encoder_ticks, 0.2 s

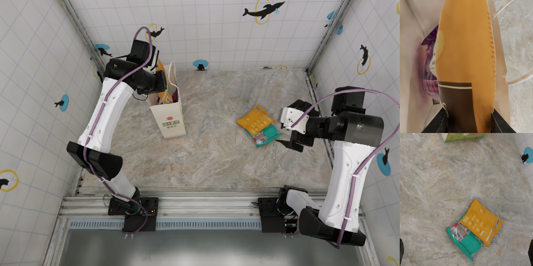R joints -13 60 91 -94 -39 -87, 182 -237 349, 49 53 -69, 87 -26 42, 96. L joints -21 97 115 -75 -2 -25, 373 174 319, 52 -16 -84, 4 -98 21, 28. Camera -174 0 943, 49 3 -87, 1 -100 -3
1897,2736,3083,979,1600,1059,96,1804,3153,3354,1193,2030,1764,28

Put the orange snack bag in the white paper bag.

1897,2736,3083,979,1600,1059,96,1811,3177,3314,1210,2031,1772,24
